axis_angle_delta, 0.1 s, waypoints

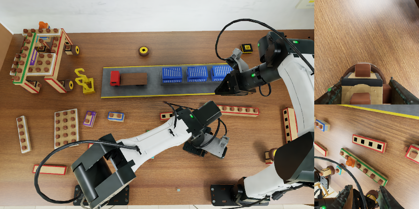R 329 -171 207, 0 60 -80, 19 -79 -59, 26. L 157 -124 86, -25 -43 -87, -89 46 3, 42. Camera 60 36 785, 36 1 -93, 0 -100 -1

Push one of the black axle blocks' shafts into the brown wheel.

right position: 0.0 0.0 0.4; rotation: 0.02 -1.00 -0.01 0.8; gripper: 2.6
left position: -0.5 -1.9 -3.8; rotation: 0.06 -0.07 -1.00 2.5; gripper: 0.0
